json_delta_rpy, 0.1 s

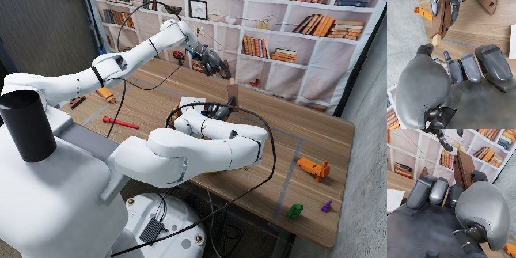R 608 -197 239, 81 -9 58, -58 -24 78, 31, tips -61 -144 232, -61 -188 232, -28 -136 138, -7 -141 132, 7 -152 120. L 671 -144 306, -36 -80 -49, 60 20 -78, 30, tips -65 147 220, -65 187 221, -32 148 126, -15 158 120, 5 162 111. Camera -231 -439 965, 60 31 -73, 46 -89 0

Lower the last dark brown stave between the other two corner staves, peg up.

{"right": {"grip": 0.00}, "left": {"position": {"x": -1.8, "y": -3.3, "z": -1.7}, "grip": 0.35}}
